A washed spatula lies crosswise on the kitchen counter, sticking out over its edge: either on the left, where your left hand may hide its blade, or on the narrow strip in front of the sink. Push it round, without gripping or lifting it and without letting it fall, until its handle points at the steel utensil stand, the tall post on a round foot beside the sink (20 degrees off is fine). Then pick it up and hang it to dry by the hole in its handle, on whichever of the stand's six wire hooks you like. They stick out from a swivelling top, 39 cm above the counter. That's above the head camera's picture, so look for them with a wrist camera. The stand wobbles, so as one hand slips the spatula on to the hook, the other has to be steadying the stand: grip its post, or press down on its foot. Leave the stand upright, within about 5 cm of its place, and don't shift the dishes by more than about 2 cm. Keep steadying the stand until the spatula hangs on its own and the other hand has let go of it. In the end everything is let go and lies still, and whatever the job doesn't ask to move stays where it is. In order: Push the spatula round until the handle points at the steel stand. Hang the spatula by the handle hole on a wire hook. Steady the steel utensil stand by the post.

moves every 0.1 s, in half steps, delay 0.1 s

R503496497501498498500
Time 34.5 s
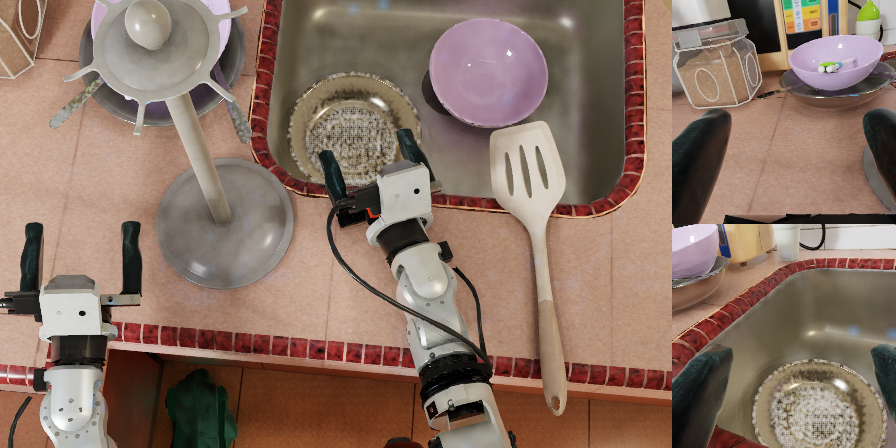C573 R510727346468510594595509531073e535710260 L441712318495501600599516505073e455713228

R506490493499496496500
R509484490500494494500
R509478490500492492500
R512476487499490489500
R513474485499488489500
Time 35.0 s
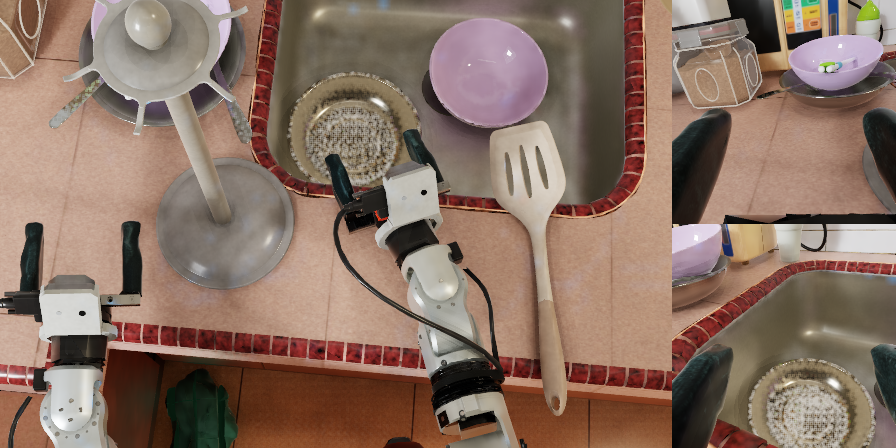C573 R512725344465512593594504535073e538710258 L441712318495501600599516505073e455713228

R515472483497486487500
R516472482497486487500
R519472476498482485500
R523472471497480482500
R530472467496474478500
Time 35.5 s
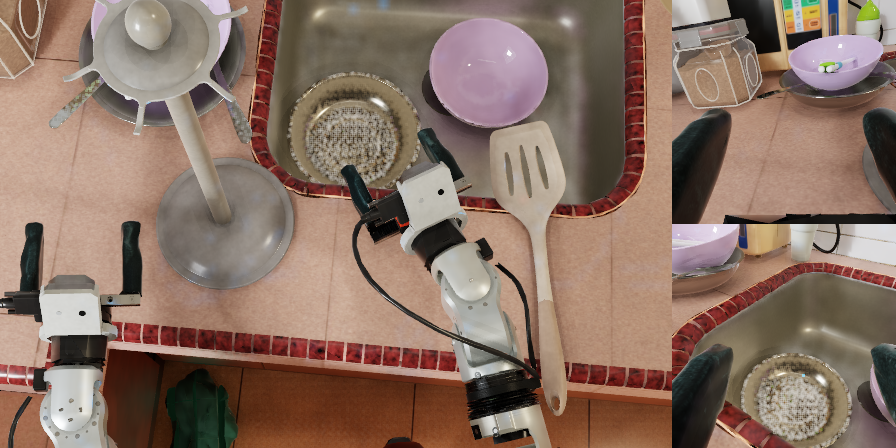C573 R516719340456519588589492546073e547709255 L441712318495501600599516505073e455713228

R533474464495472474500
R537478463495470472500
R538480461495472472500
R542482462495472472500
R542480462497472472500
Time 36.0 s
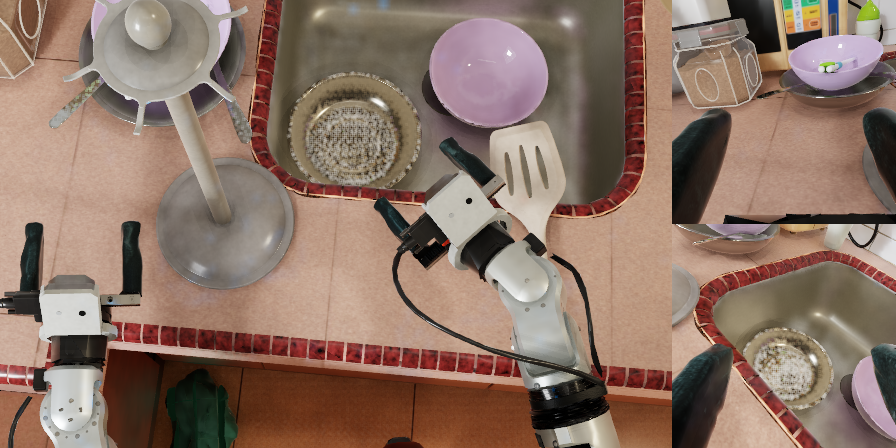C573 R523715331442534574571475566073e560703253 L441712318495501600599516505073e455713228

R543480464497472472500
R545478465497472472500
R545480465497472472500
R547482465497474472500
R547486465500474471500
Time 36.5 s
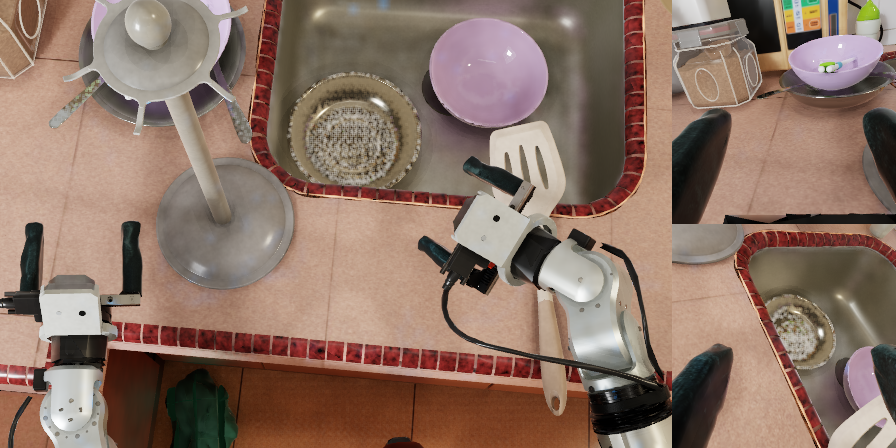C573 R531714322436551558545464582073e570694252 L441712318495501600599516505073e455713228

R548488468500474471500
R552494469500474469500
R554498470500474469500
R557500468501474467500
R557502468501474467500
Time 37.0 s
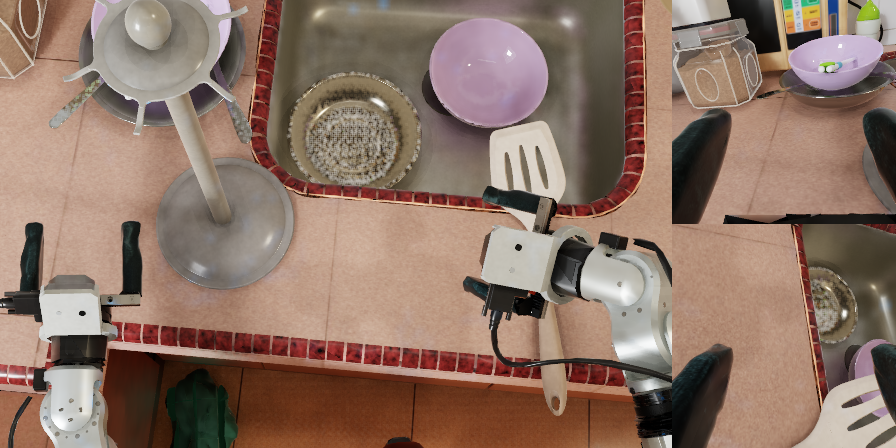C573 R539714312438567540515460590073e575686249 L441712318495501600599516505073e455713228

R557502468501474467500
R554502470501474467500
R554502470501474467500
R556502470501474467500
R556500470503474468500
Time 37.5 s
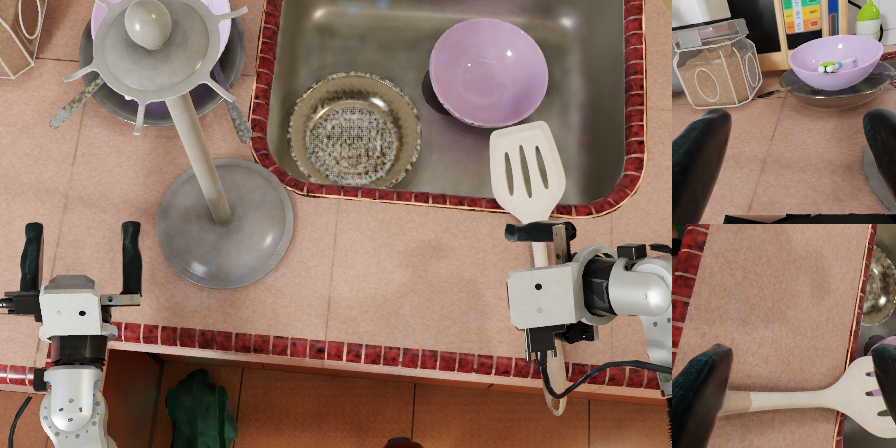C573 R548718303448582525483462591073e578680248 L441712318495501600599516505073e455713228

R551500475502476469500
R540496484502484478500e508464494
R536496489503488482500e507462496
R530496490502490484500
R523494492503492490500
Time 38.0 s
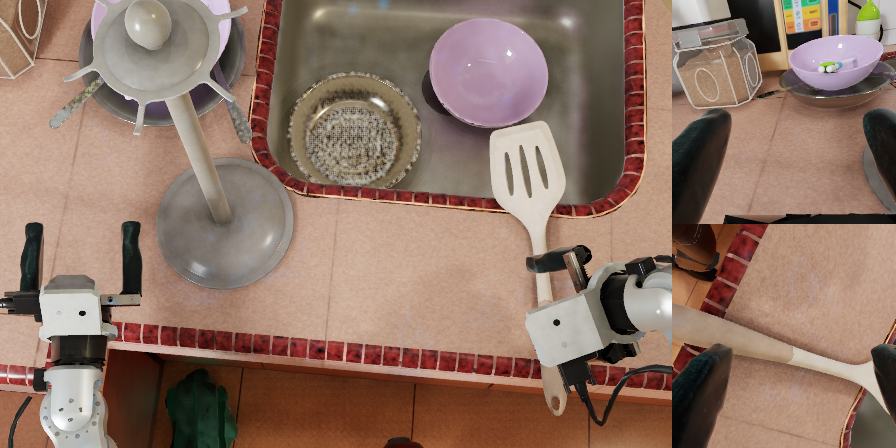C573 R555720297460590516462468587073e579675246 L441712318495501600599516505073e455713228

R524492496503494488500
R522490502505496491500
R525492501503498488500
R525492499503498488500e502476499
R526494497503496488500e502472499
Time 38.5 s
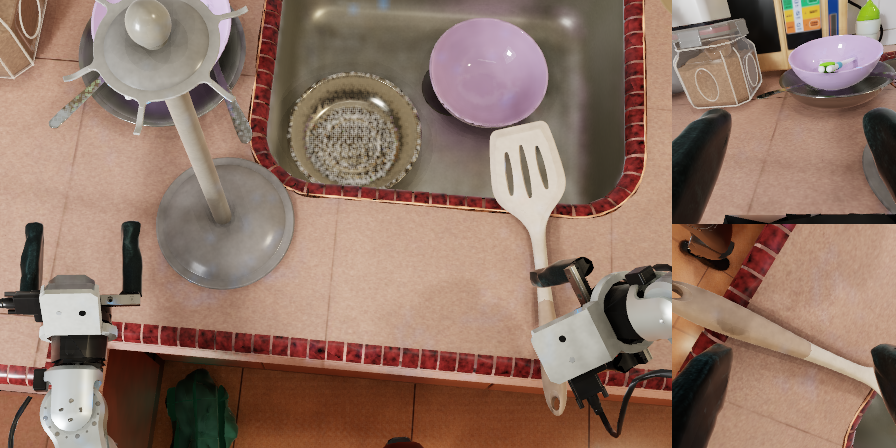C573 R558721294465593512454472584073e579673246 L441712318495501600599516505073e455713228

R517490505504498493500
R512488510505502497500
R511490511505504497500
R511490511505504497500
R511490511505504497500
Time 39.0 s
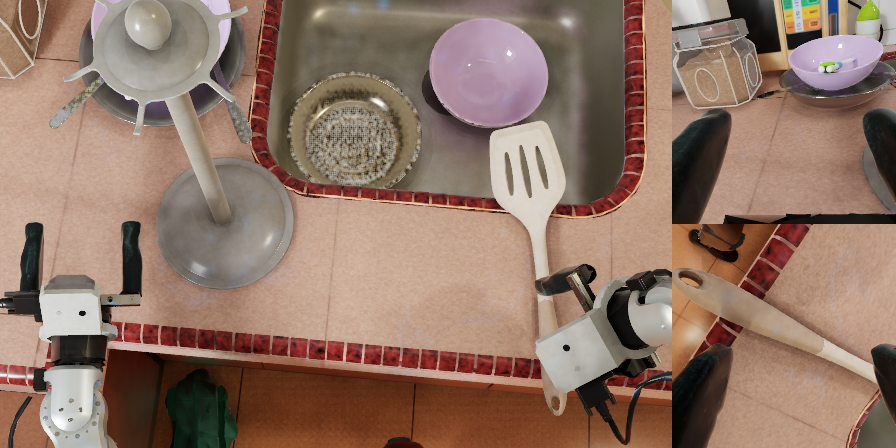C573 R559721293467594512451472583073e580671245 L441712318495501600599516505073e455713228

R512490510504504499500
R509490511504504499500
R511490511504506499500
R511490511502506499500
R511490511502506499500
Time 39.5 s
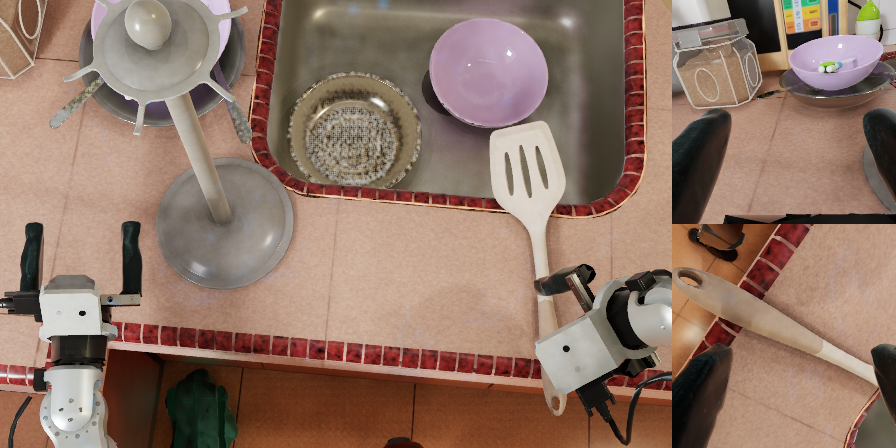C573 R558720293467594512450472582073e580671245 L441712318495501600599516505073e455713228

R512490510502506499500
R510490509502506499500
R510490509504506499500
R512490510504506499500
R511490511504506499500
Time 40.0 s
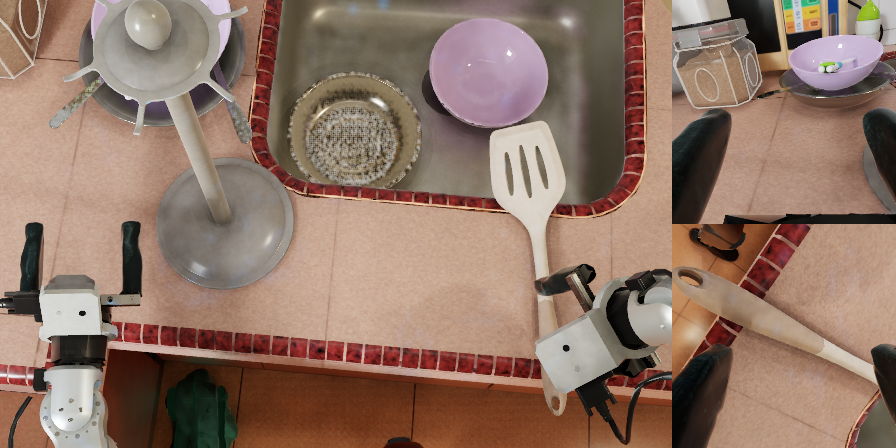C573 R559721293467594512451472582073e580671246 L441712318495501600599516505073e455713228

R509490511504506499500
R511490511504506499500
R512490510502506499500
R511490511504506499500
R510490509504506499500
R509490511504504499500
R509490511504506499500
R511490511504506499500
R512492510502506499500
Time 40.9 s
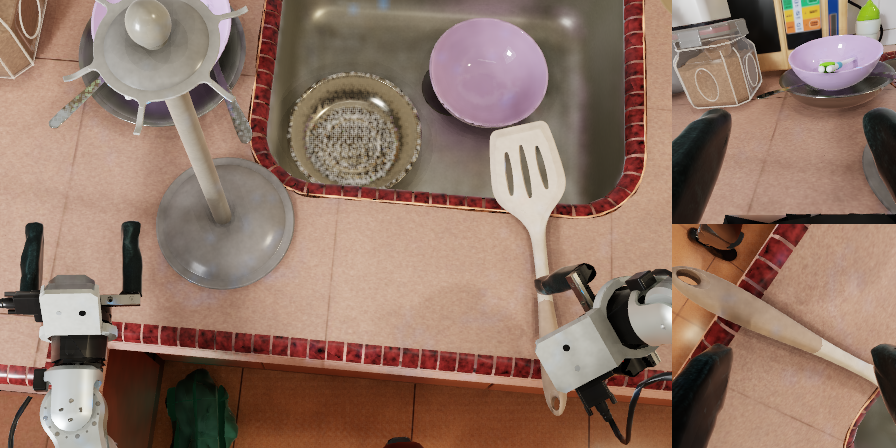C573 R559720293467594512451472582073e580671245 L441712318495501600599516505073e455713228

R512490510502506499500
R510490509502506499500
R510490509502504499500
R512490510502506499500
R512490510502504499500
R510490509502506499500
R510490509502504499500
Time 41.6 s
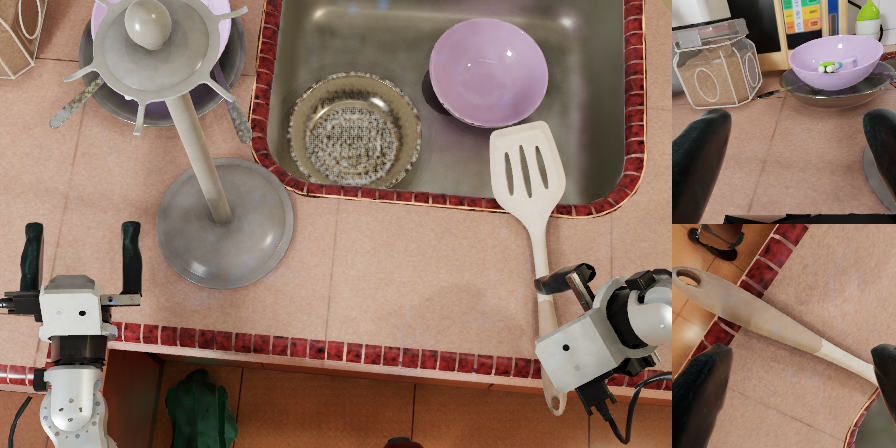C573 R559720294467594512450472582073e580671245 L441712318495501600599516505073e455713228

R510490509502506499500
R512490510504506499500
R510490509504506499500
R511490511504506499500
R509490511504504499500
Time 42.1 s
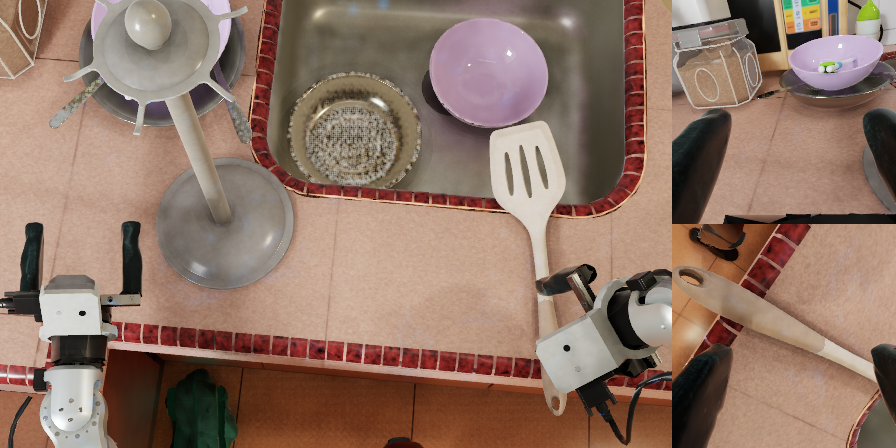C573 R559721293467594512451472582073e580671245 L441712318495501600599516505073e455713228

R509490511504506499500
R510490509502506499500
R512490510502506499500
R512490510504504499500
R512490510504504499500
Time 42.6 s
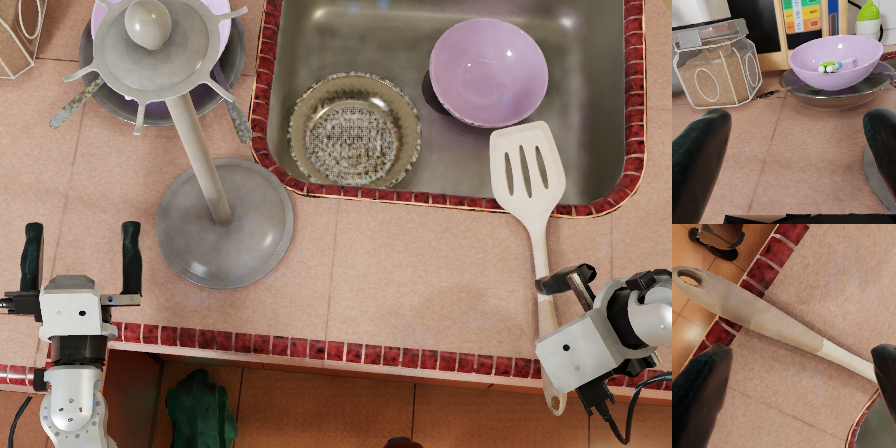C573 R559720293467594512450472582073e580671245 L441712318495501600599516505073e455713228

R510490509502506499500
R511490511502506499500
R511490511502506499500
R512490510502506499500
R510490507502506499500
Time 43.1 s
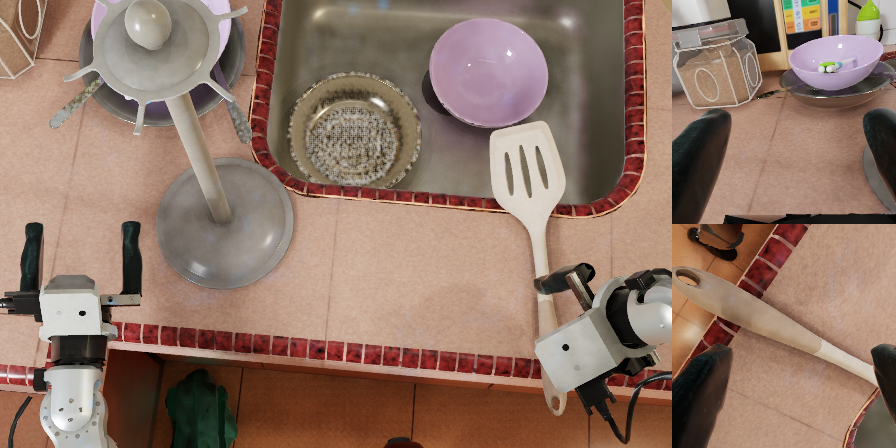C573 R559720294467594512450472582073e580671246 L441712318495501600599516505073e455713228

R510490509504506499500
R511488511504506499500
R509490511504504499500
R510490509504506499500
R510490509504506499500
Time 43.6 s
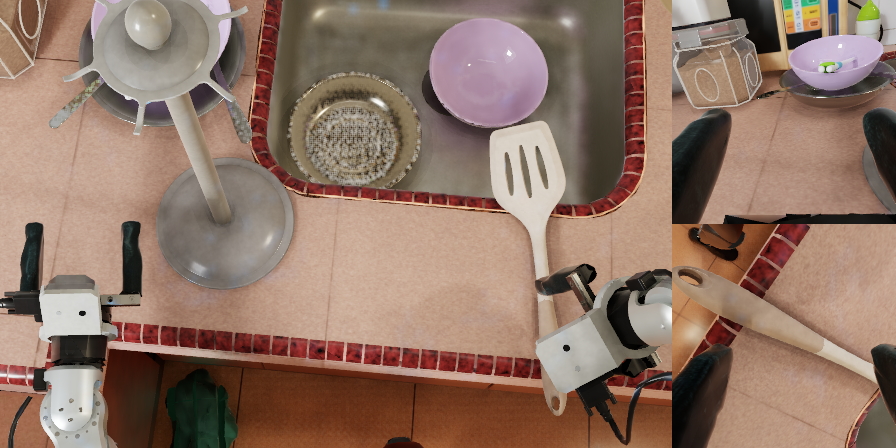C573 R559721293467594512450472582073e580671246 L441712318495501600599516505073e455713228

R511502513504504499500
R512514518
R513530514
R516542509
R504534507501506496500
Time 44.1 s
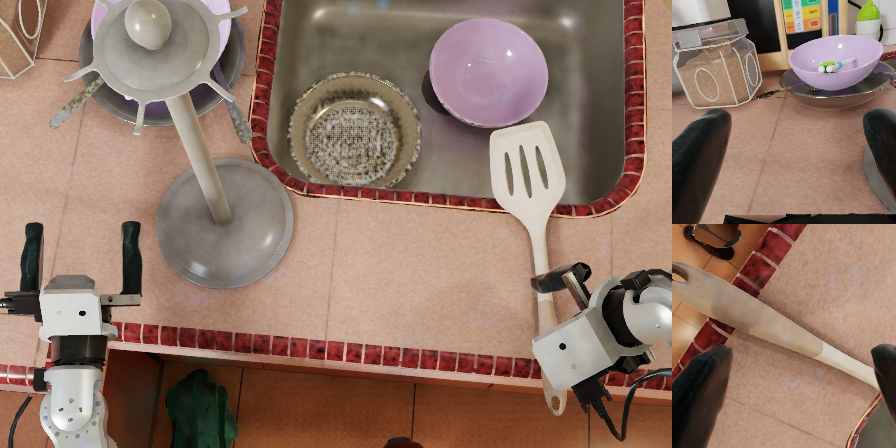C573 R558725295466593513450471582073e579673247 L441712318495501600599516505073e455713228

R492526506501506496500
R485512502499508496500
R482502503499512496500
R482496503497514497500
R484496506497516495500
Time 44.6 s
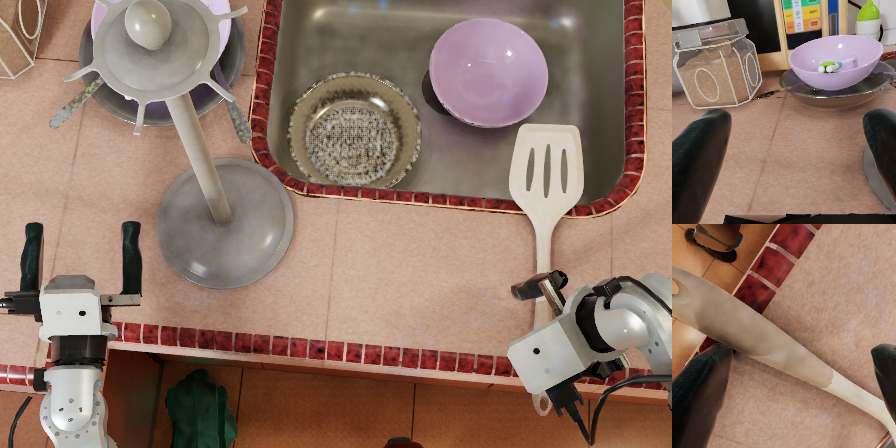C573 R553729294469594512452473584073e579676247 L441712318495501600599516505073e455713228

R484498506497516497500
R480498505497516497500
R481498507497516497500
R479498507495516496500
R481498507495516496500
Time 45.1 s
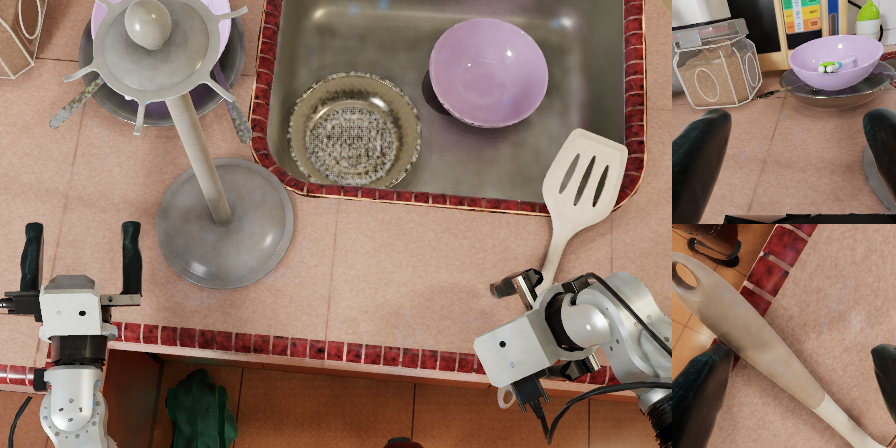C573 R547730294471595511458477588073e578677249 L441712318495501600599516505073e455713228

R483500510495518496500
R483500510493518496500
R482500512493518494500
R482502514493518494500
R484504514493518494500
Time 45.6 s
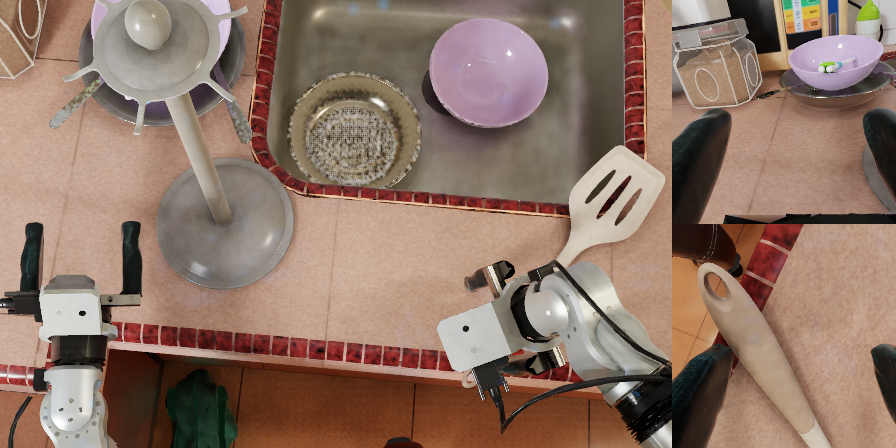C573 R540730296473596508465482592073e576680255 L441712318495501600599516505073e455713228

R482504520493520496500
R481502524493522494500
R480502534495524495500
R483502539497526495500e475502543
R483502545497528495500e473500544
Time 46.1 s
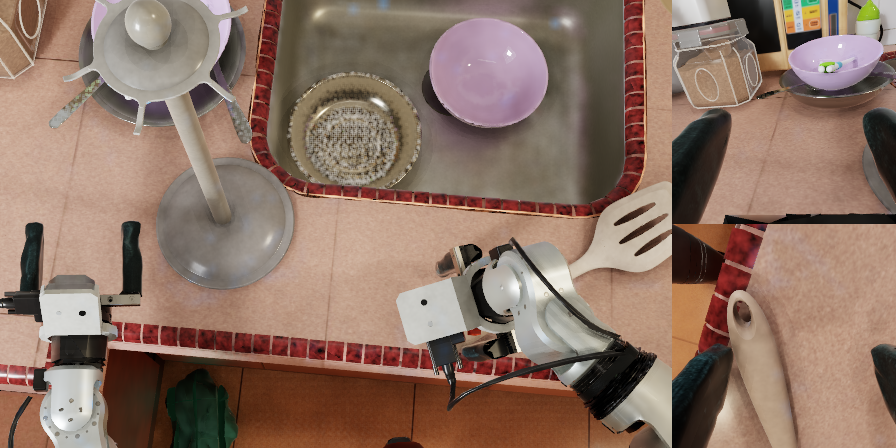C573 R532730301476597507475487596073e570685263 L441712318495501600599516505073e455713228

R483504547497530497500
R484506550496532499493
R491504556497532497493
R498500560499530496493
R503498557499528498500
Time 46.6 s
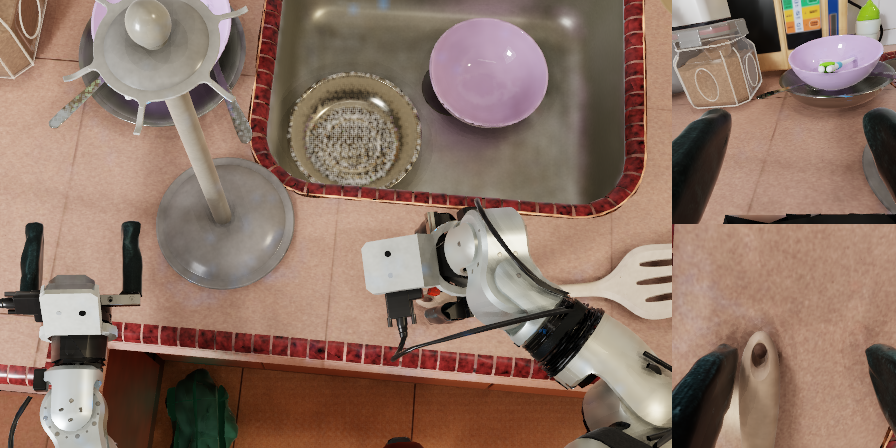C573 R525731311478597509491489599066e562686272 L441712318495501600599516505073e455713228

R508498554501526498495e475486528
R508498552501524498500e478482527
R508498546499522502500
R510498540498522501500
R509496534499518502500
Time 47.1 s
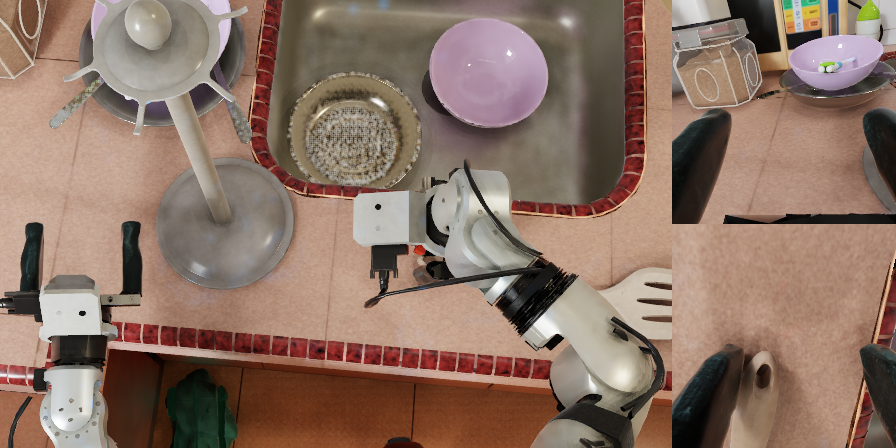C573 R525732320481598510504490599061e556684278 L441712318495501600599516505073e455713228

R508492529501514502500
R509490513497510503500
R505486504493508502500
R503486497491506504500
R504486495491506504506
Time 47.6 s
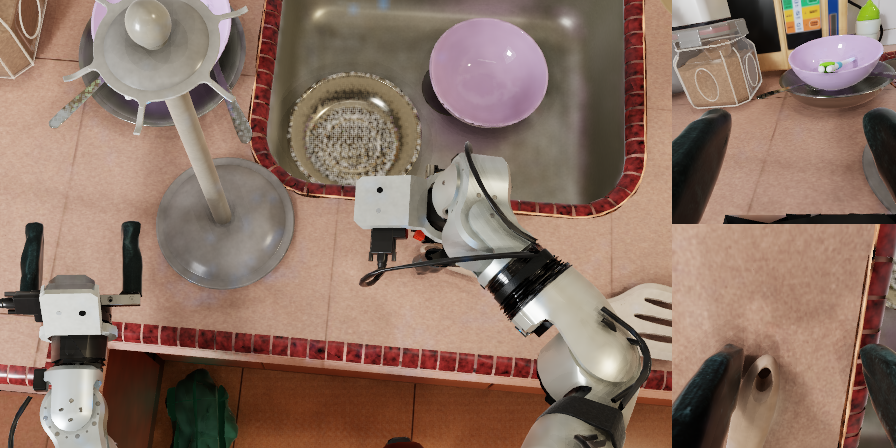C573 R525732321482598507507494600061e554683280 L441712318495501600599516505073e455713228

R503486490490506506506
R502482492491506504500e507478504
R502484499495506505500e507476504
R501488502499506504500
R503494505501506504500
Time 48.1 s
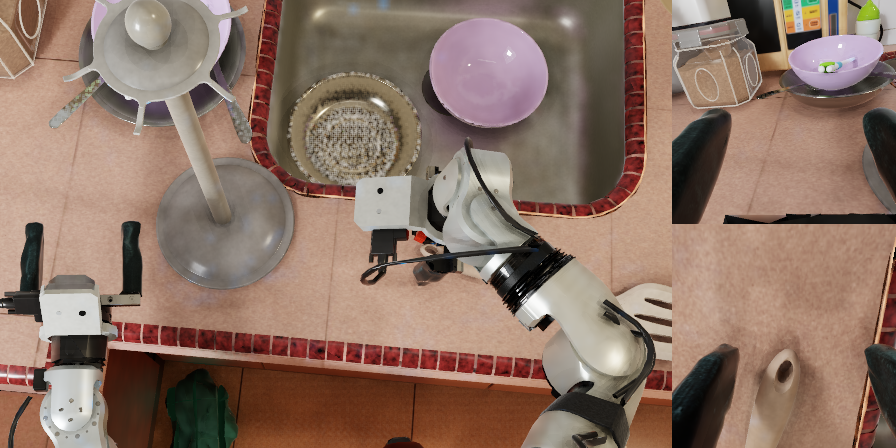C573 R525731318481598500507501600066e555681280 L441712318495501600599516505073e455713228

R504488509503506503500
R506488510501508502500
R503490511501508502500
R503490511503506503500
R503488511503506505500
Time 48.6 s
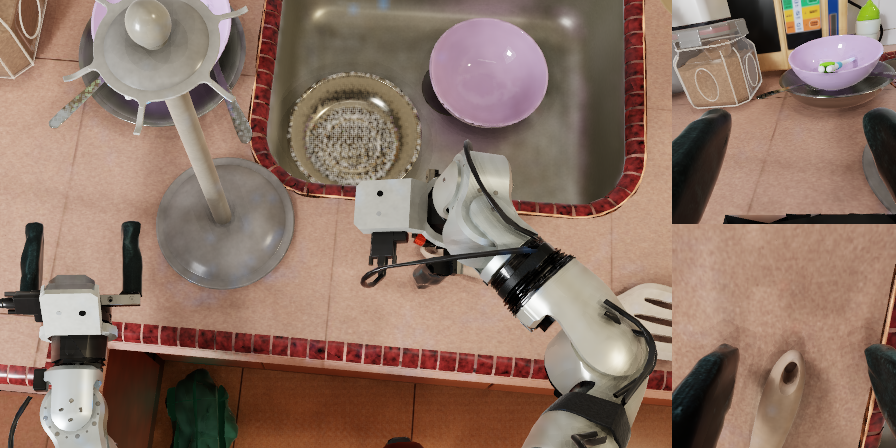C573 R525731318482598500508501600066e555681280 L441712318495501600599516505073e455713228

R503488511503506505500
R503488511503506505500
R503488511503508503500
R505490512503508503500
R505490512503508503500
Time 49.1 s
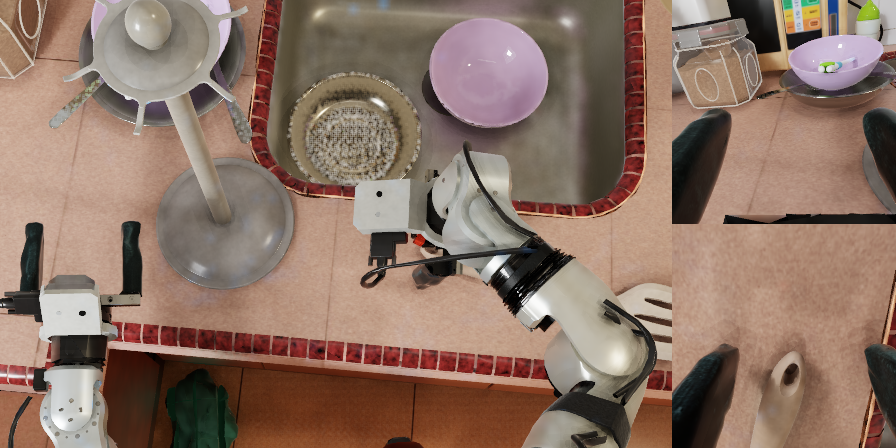C573 R525731317481598500507501600066e555681280 L441712318495501600599516505073e455713228

R505488512503506503500
R503488511503506505500
R503490511503506505500
R503490511503506503500
R505488512503506503500
R505488512503508503500
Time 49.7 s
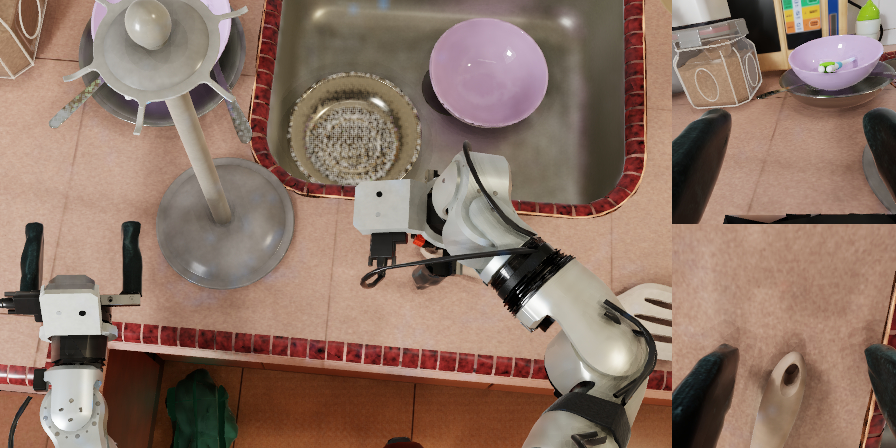C573 R525731317481598500507501600066e555681280 L441712318495501600599516505073e455713228

R505488512503506503500
R505488512503506503500
R505488512503506503500
R505488512503506503500
R505488512503506503500
R505488512503506503500
R505490512503508503500
R510490509503512503500
R515492504501514504500
R521494500501516504493
R521496498503518505493
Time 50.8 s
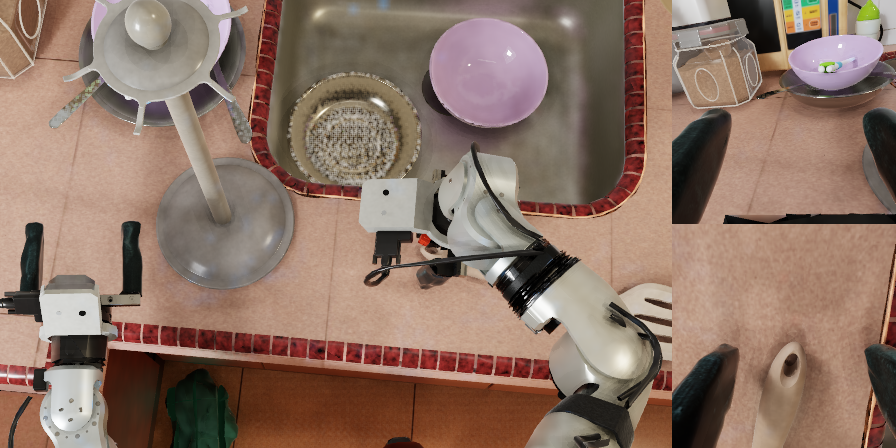C573 R527731317481598501512501599064e557681279 L441712318495501600599516505073e455713228

R523496498503520503492
R521496498503520505495
R523494498503520505493
R521494498503520505494
R516492502503516503500
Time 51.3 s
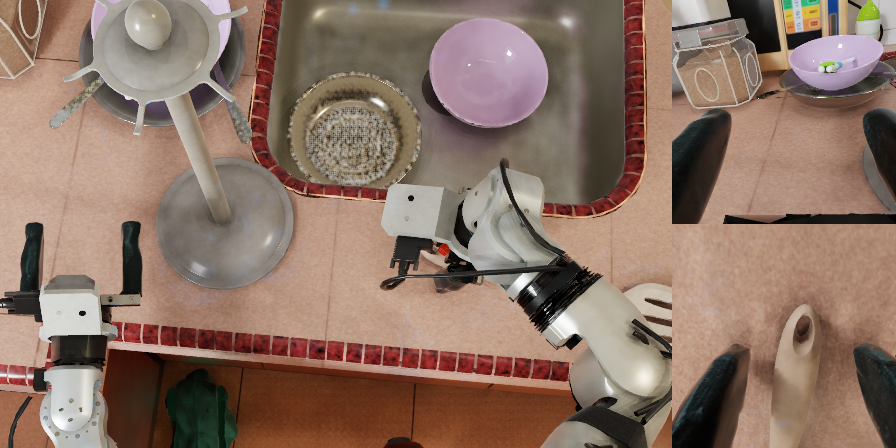C573 R533732315481598504524501597052e561681276 L441712318495501600599516505073e455713228

R513492504503514503495
R516494502503514503500
R518494501503514503500
R516494502503512503500
R513494504503512503500
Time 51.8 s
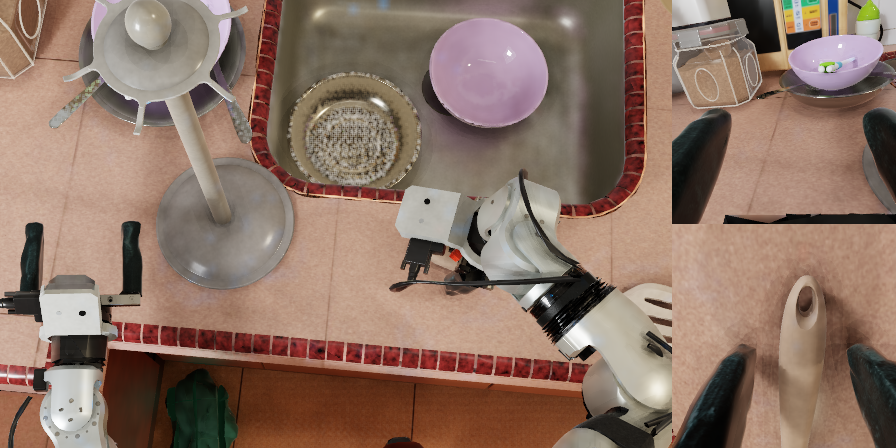C573 R535733313480598506530501595047e563682274 L441712318495501600599516505073e455713228

R509494505503510503460
R507492506504508501460
R506492508502506501467
R506492508502504501477
R506492508502504501477
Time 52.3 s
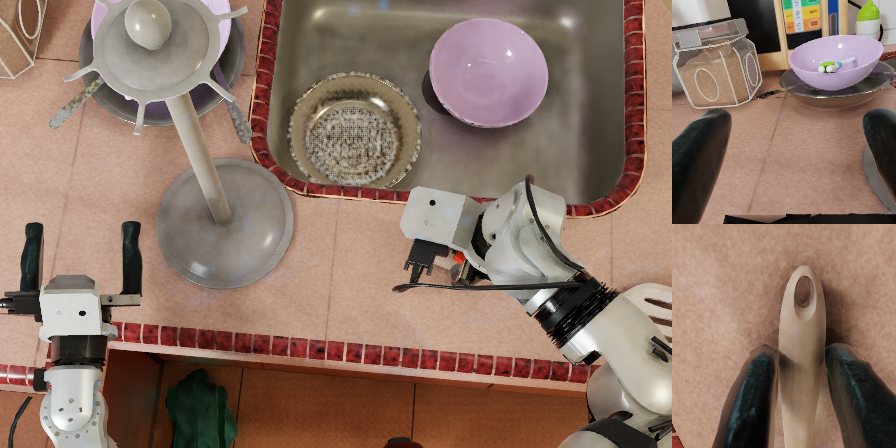C573 R536733313480598507533500594023e564682273 L441712318495501600599516505073e455713228

R506494508502504501477
R506494508
R506492508
R504492507
R504492507
R504492507
R504492507
R506492508
R504494507
R503496505
R503496505
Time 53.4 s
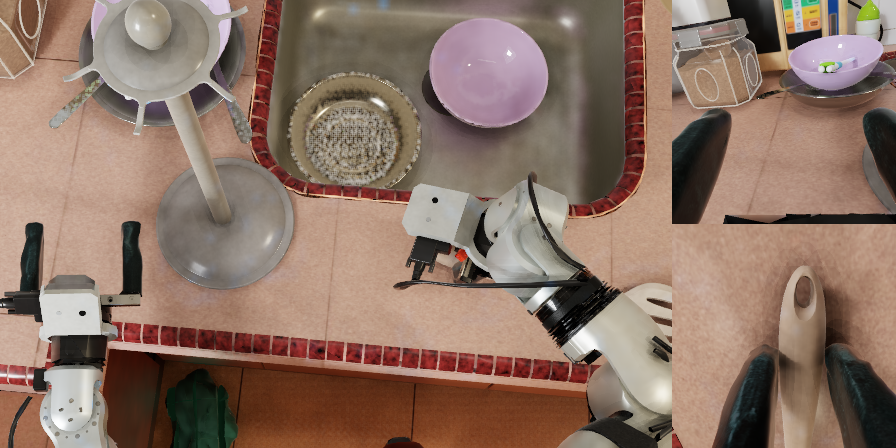C573 R536732314480598507534500594023e564682273 L441712318495501600599516505073e455713228

R501496504
R501496504
R501496504
R501496504
R503496503
R503498503
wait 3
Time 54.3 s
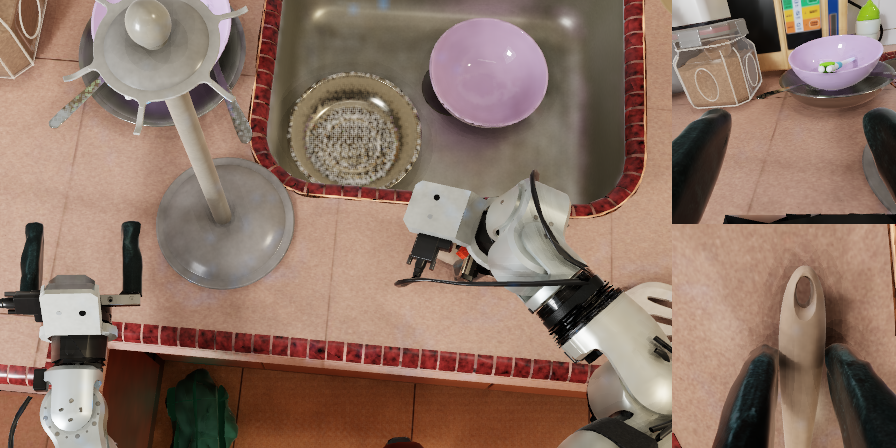C573 R536732314480598508534499594023e564681273 L441712318495501600599516505073e455713228

R500480500 L505498497499508498500
R500460500 L510494493499516498500
R489438501503500511490 L516490488497524495500
R481428501504498522490 L517486484498528493500
R472428505507496533490 L519486483498530491500
R465432507508496538490 L519484483498532491500
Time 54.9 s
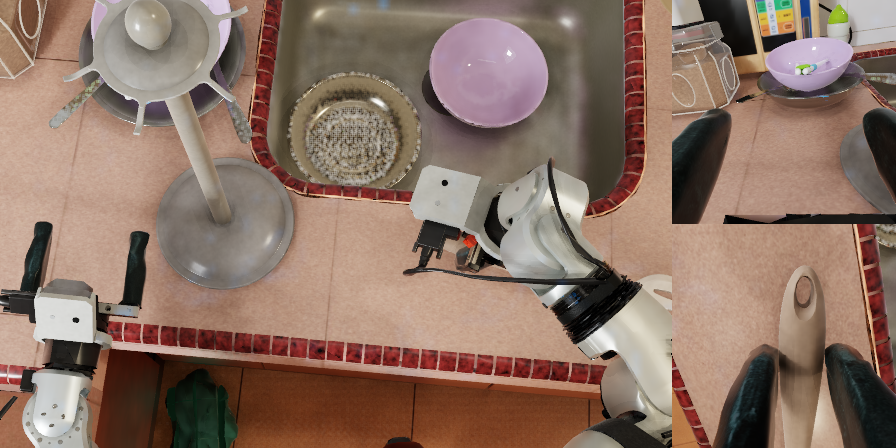C573 R535720315471595511534500594023e566677273 L444711316512503599598513488073e452712227

R463434506509494542490 L523484486498534491500
R464432509511496543490 L525484486498534491500
R464426509511496543490 L529482494498534491500
R464420509511496543490e508486494 L532484497496534491500
R467418507509496542490e507484496 L536482504496534491500
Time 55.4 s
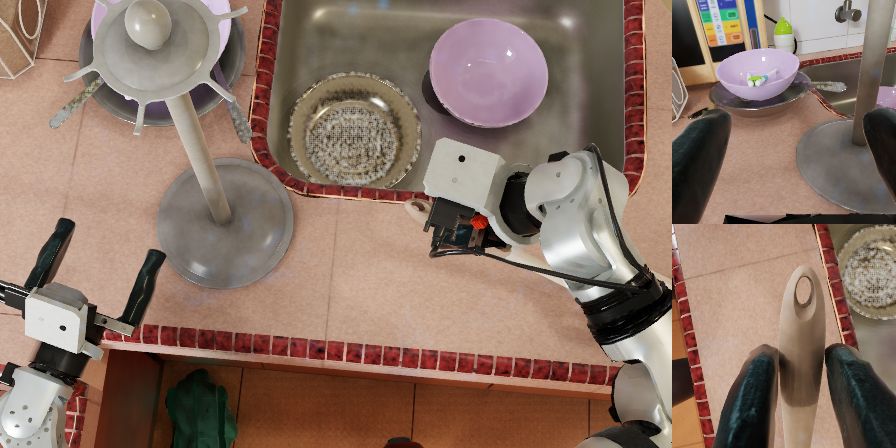C573 R527705317443581516531503595023e568676271 L451707314538503593592508462073e447710228

R467416507509496542490 L542486506494536490500
R476442506508498529490 L527492506496524493500
R478440506508498529490 L529492506496522493500
R471432506509496534490 L537488508496526493500
R476446506506496529490 L529488508498522493500
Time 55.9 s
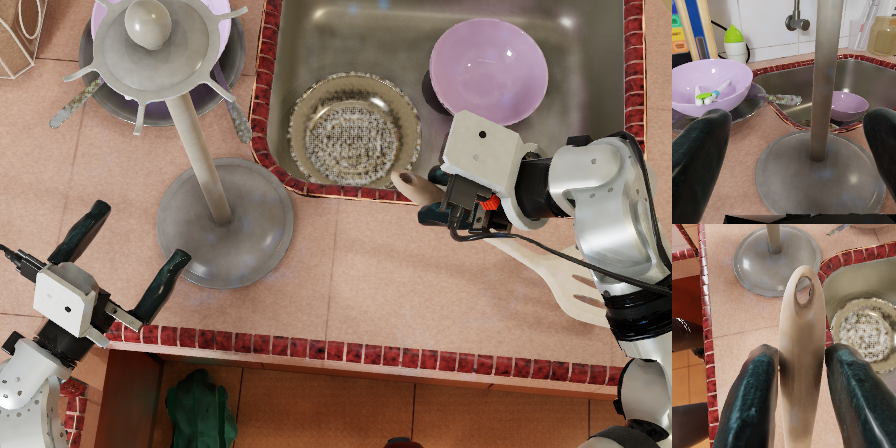C573 R522690319425564520529504596023e568674271 L460704315557502582582502442073e445708234

R476446504506496531490 L527494514497518495500
R474438505507496535490 L531494521497516495500
R467426507509496542490e493502509 L536490529499512496500
R467426507511496543490e492504508 L533496530499508496500
R467430505511496543490 L530500533
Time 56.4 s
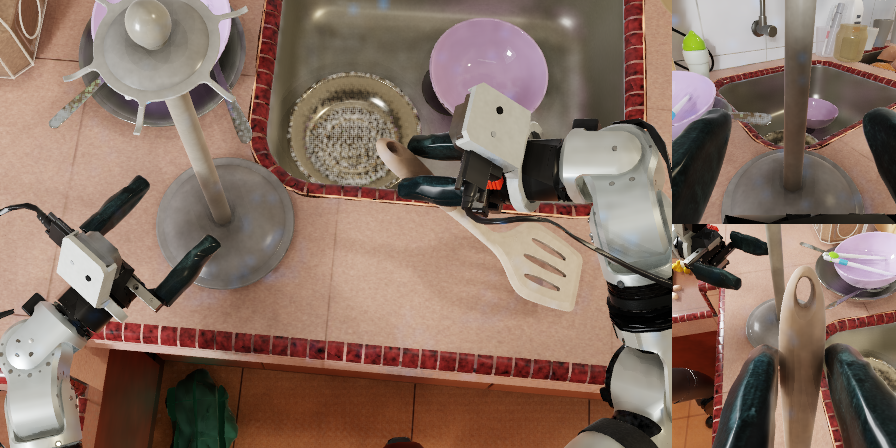C573 R516677320411542521525505597023e566676273 L468703320567502574574499433073e446706241

R467428507510494544490 L528498535
R467428507510494544490 L526498534
R467430507511496543490 L522498533
R469438506511496541490 L517498528
R474444505510496538490 L511496520
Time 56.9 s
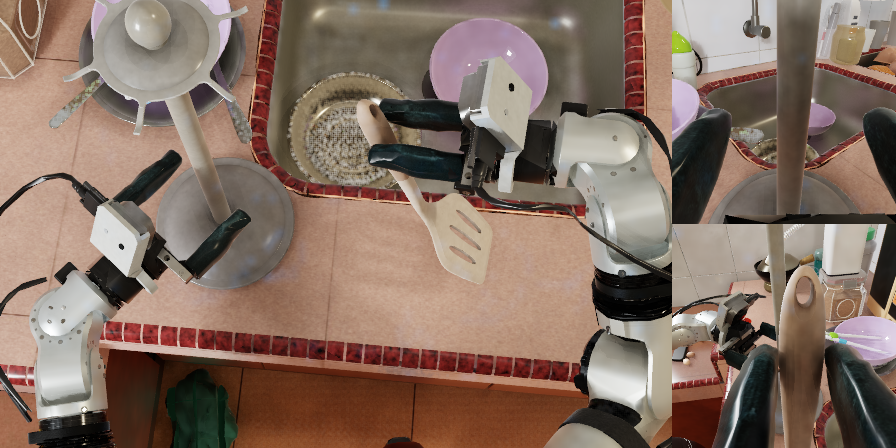C573 R509663322403510520521505598023e562679276 L474704326568502573573498432073e449705247

R481456503508496529490 L506494514
R483464501506498524490 L504492509
R484468500507498521490 L500492506
R484472500505496518490 L501492504
R486474498506496516490 L501492504
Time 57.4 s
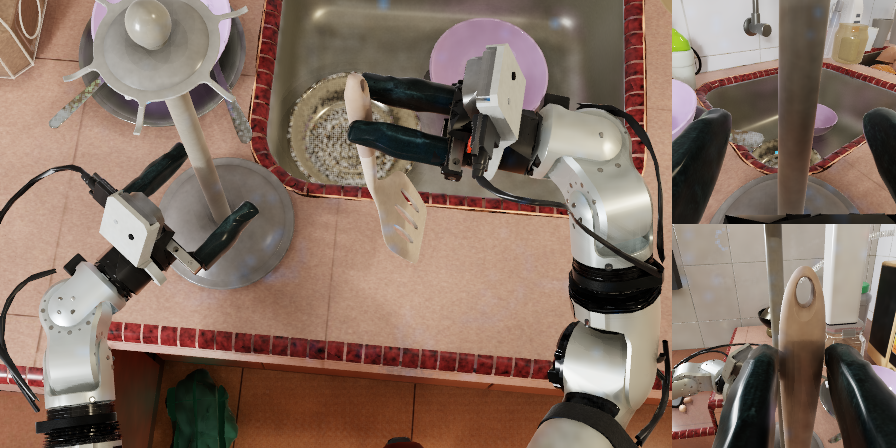C573 R505656324402492519519504598023e558682278 L475704327568503574574498432073e450704248

R488480497504496514490 L501490504
R488482497503496511490 L499490504
R488480497503496511490 L499490504
R486480498503496513490 L499490504
R488484497503496511490 L499490504
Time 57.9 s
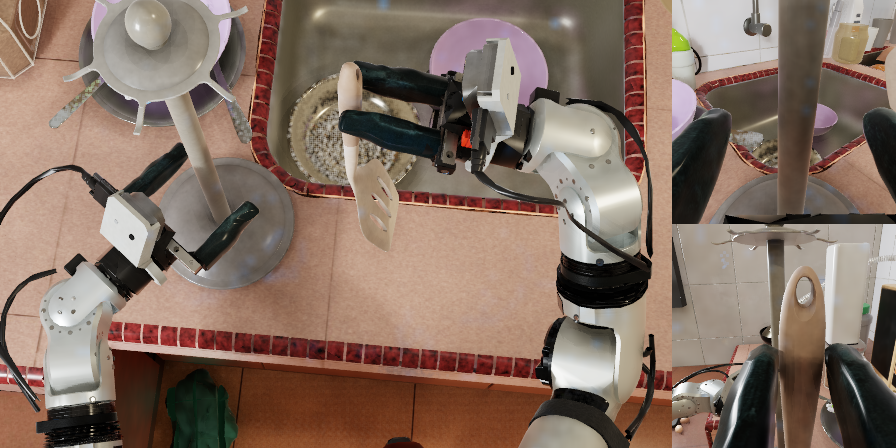C573 R504653324403484518518504598023e556683279 L475704327568503574574498432073e450704248

R493488496502498507490 L499490504
R495492495 L499490504
R493494494 L499490504
R491496493 L499492504
R491498493 L499496502
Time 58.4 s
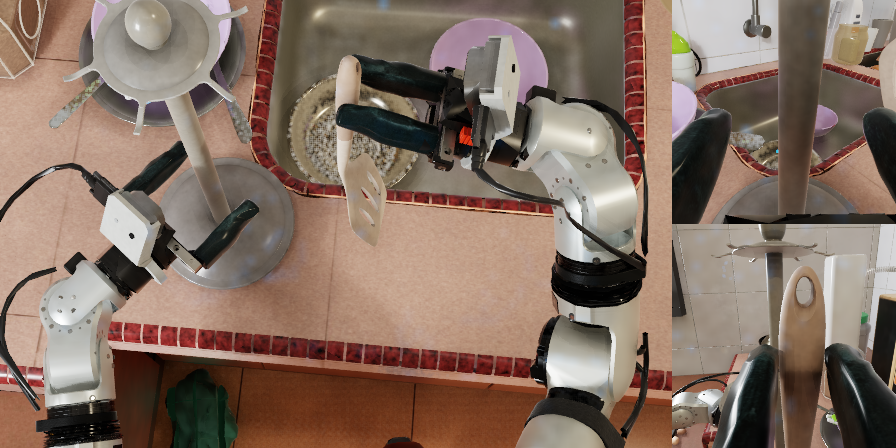C573 R504652324404481519519503598023e555683279 L475703328568502573574499432073e450704248

R491498493
R491498493
R493498494
R493498494
R491498493
R493498494
R493498494
R491498493
R493498494
R493498494
R493498494
R493498494
R493498494
R493498494
R493498494
R493498494
R495500496
R497500497
